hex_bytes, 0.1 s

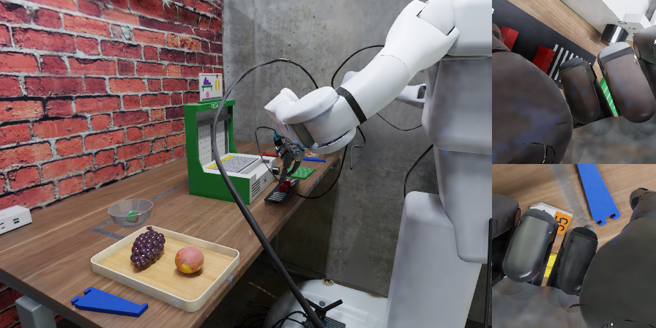R 378 270 1448, -23 93 -27, 6 -26 -96, 46, tips -23 -128 249, -21 -184 250, -3 -137 150, 18 -140 143, 34 -152 127. L 134 349 1025, -47 86 20, 40 1 92, 75, tips -55 124 240, -56 211 239, -19 146 142, 0 150 131, 19 159 122. Camera 418, 0 28 96, 100 0 0

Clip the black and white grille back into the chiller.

8008008008008008007B28008008008008008008008008008008008008008008007D780C8408008008002CD800800800800800800800800800800800800800800800
